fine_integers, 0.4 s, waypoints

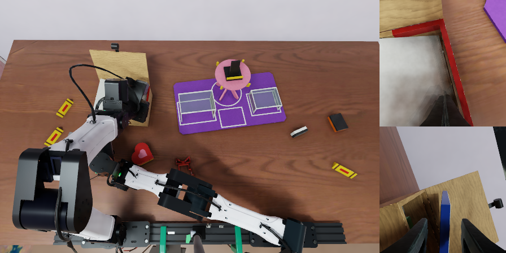R 358 336 102, 96 26 11, -1 -34 94, 29. L 419 200 74, 58 -20 -79, -33 -95 -1, 0. Camera 67 36 793, 35 -1 -94, 0 -100 1
35802,33650,10212,12579,11874,17024,2911,41856,20002,7448,28383,-4789,9744,0

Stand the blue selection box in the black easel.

37839,33789,10352,12663,11803,17219,2344,41566,20023,6942,28507,-4707,9482,0
